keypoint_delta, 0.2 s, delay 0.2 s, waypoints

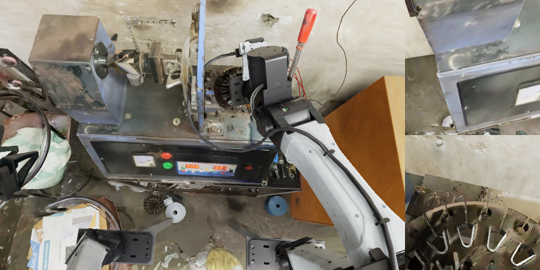R 101 538 305, -13 68 72, 98 -3 20, 16. L -357 471 97, 17 75 64, 97 -1 -25, 42. Camera 710, 0 96 28, 100 0 0

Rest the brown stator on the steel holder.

R496505504515496505484497499 L500499501496502500504502497
